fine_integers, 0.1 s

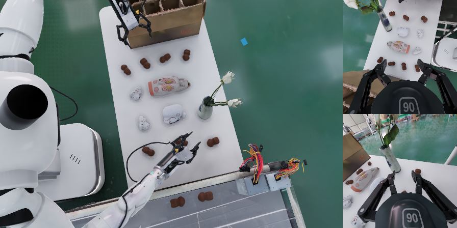R 538 -51 151, 72 55 -42, 50 -83 -24, 56. L 361 388 289, 28 -49 -83, -94 -33 -12, 98. Camera 404 -215 1333, 4 24 -97, 99 -15 0
53788,-5064,15116,-22620,-4382,-13248,5596,36134,38798,28888,22452,-16616,7864,9820

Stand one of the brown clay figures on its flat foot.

56018,-5939,12741,-23573,-4055,-13139,5425,35428,40178,28699,22546,-16810,7496,9820
